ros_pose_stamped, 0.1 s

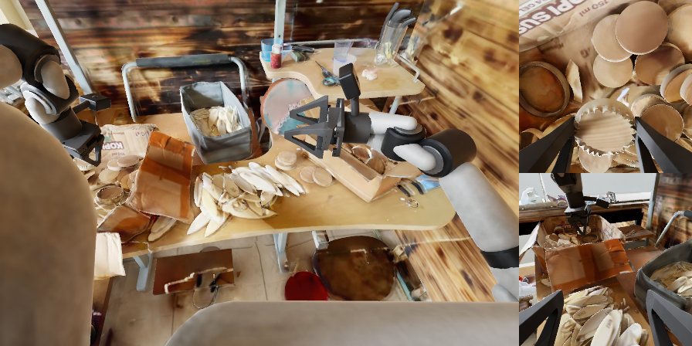R 474 -7 198, 22 97 -10, 98 -22 0, 69. L 485 440 96, 17 11 -98, -28 -95 -15, 48. Base. Camera 65 61 483, 70 -1 -71, 0 -100 1
right_pose: {position: {x: 0.4744, y: -0.0067, z: 0.1983}, orientation: {x: -0.579, y: -0.463, z: -0.524, w: 0.420}}
right_gripper: {position: 0.0686}
left_pose: {position: {x: 0.4845, y: 0.4396, z: 0.0959}, orientation: {x: -0.984, y: 0.145, z: -0.076, w: 0.065}}
left_gripper: {position: 0.0479}
base: {forward: 0.0000, left: 0.0000, turn_left: 0.000}

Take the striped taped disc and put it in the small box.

right_pose: {position: {x: 0.4746, y: -0.0069, z: 0.1983}, orientation: {x: -0.579, y: -0.462, z: -0.524, w: 0.419}}
left_pose: {position: {x: 0.4844, y: 0.4397, z: 0.0970}, orientation: {x: -0.984, y: 0.145, z: -0.076, w: 0.065}}
left_gripper: {position: 0.0034}
base: {forward: -0.0001, left: 0.0001, turn_left: 0.001}
